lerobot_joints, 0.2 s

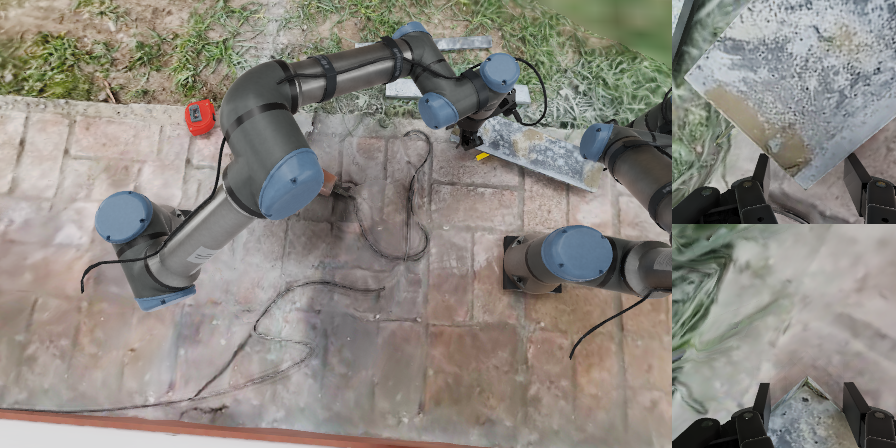R joints -96 -81 -145 -44 90 54, 285 -642 50, 0 -1 -100, -88 -48 0, 51. L joints -147 -140 -60 -70 90 3, 316 -260 47, 0 1 -100, -88 -48 0, 52. Camera -171 22 1122, 21 1 -98, 8 -100 1
{"right_j1.pos": -96.4, "right_j2.pos": -80.5, "right_j3.pos": -145.4, "right_j4.pos": -43.8, "right_j5.pos": 89.6, "right_j6.pos": 54.2, "right_grip.pos": 58, "left_j1.pos": -147.3, "left_j2.pos": -140.0, "left_j3.pos": -60.5, "left_j4.pos": -70.0, "left_j5.pos": 90.3, "left_j6.pos": 3.3, "left_grip.pos": 60}

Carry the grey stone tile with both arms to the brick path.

{"right_j1.pos": -98.5, "right_j2.pos": -79.8, "right_j3.pos": -145.8, "right_j4.pos": -44.1, "right_j5.pos": 90.0, "right_j6.pos": 52.0, "right_grip.pos": 13, "left_j1.pos": -148.5, "left_j2.pos": -140.9, "left_j3.pos": -58.6, "left_j4.pos": -70.4, "left_j5.pos": 90.1, "left_j6.pos": 2.3, "left_grip.pos": 14}
